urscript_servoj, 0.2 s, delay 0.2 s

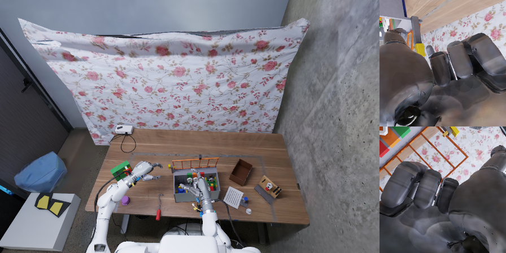R joints -79 -30 -40 -157 -24 -41 -22, 401 27 319, 49 80 -34, -86 52 0, 94, tips -65 -110 234, -63 -221 232, -22 -137 133, -3 -139 130, 16 -145 125. L joints 67 41 -11 -98 27 -44 -11, 497 207 215, 29 -54 -79, 90 -13 42, 43, tips -78 137 222, -77 189 222, -35 144 124, -15 144 123, 4 153 118. Camera -81 -19 1332, 65 3 -76, 3 -100 -2
servoj([-1.3713, -0.5222, -0.6963, -2.7407, -0.4163, -0.7086, -0.3899]) # right
rq_move(0) # right
set_thumb([-0.065, -0.110, 0.234]) # right
set_index([-0.063, -0.221, 0.232]) # right
set_middle([-0.022, -0.137, 0.133]) # right
set_ring([-0.003, -0.139, 0.130]) # right
set_little([0.016, -0.145, 0.125]) # right
servoj([1.1611, 0.7171, -0.1992, -1.7035, 0.4641, -0.7750, -0.1981]) # left
rq_move(138) # left
set_thumb([-0.078, 0.137, 0.222]) # left
set_index([-0.077, 0.189, 0.222]) # left
set_middle([-0.035, 0.144, 0.124]) # left
set_ring([-0.015, 0.144, 0.123]) # left
set_little([0.004, 0.153, 0.118]) # left

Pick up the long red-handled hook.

servoj([-1.3167, -0.4959, -0.7752, -2.7577, -0.4536, -0.7846, -0.3859]) # right
set_index([-0.063, -0.222, 0.232]) # right
servoj([1.2662, 0.7407, -0.3192, -1.8158, 0.7343, -0.9054, -0.0708]) # left
rq_move(129) # left
